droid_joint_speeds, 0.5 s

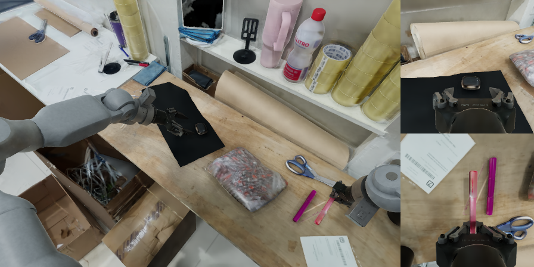R joints -109 -35 60 110 -7 17 -50, 476 -325 46, 29 0 -96, 44 89 13, 13. L joints 136 33 -73 -81 -86 10 35, 618 211 54, 41 -65 -64, -81 -58 7, 80. Camera 98 15 805, 54 16 -82, 28 -96 0

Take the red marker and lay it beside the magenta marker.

[-0.04, -0.01, 0.00, 0.00, -0.03, -0.03, 0.03, 1.00, 0.02, 0.02, 0.00, 0.01, -0.01, -0.02, -0.01, 0.20]
